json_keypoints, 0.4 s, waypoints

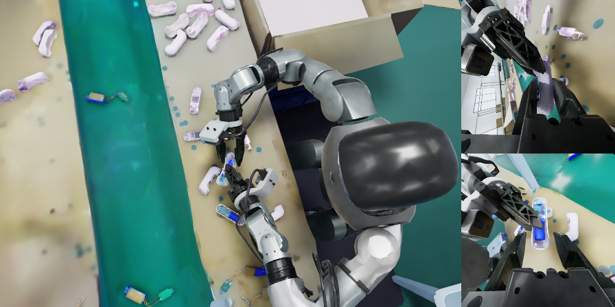R 243 -99 118, 10 85 -51, 75 -41 -53, 44. L 246 -75 113, 25 -83 -50, -39 38 -84, 22. Camera 266 48 864, -3 -21 -98, -99 16 0
{"right": {"points": [230.3, -201.2, 179.2, 218.9, -85.8, 134.6, 266.8, -111.9, 100.9]}, "left": {"points": [216.1, 25.2, 172.6, 237.8, -66.6, 95.5, 254.4, -82.6, 130.9]}}

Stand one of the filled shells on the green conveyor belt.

{"right": {"points": [231.8, -198.0, 179.1, 235.8, -91.6, 122.9, 250.9, -99.5, 112.5]}, "left": {"points": [216.4, 25.4, 172.6, 242.8, -70.6, 104.9, 250.7, -78.1, 121.7]}}
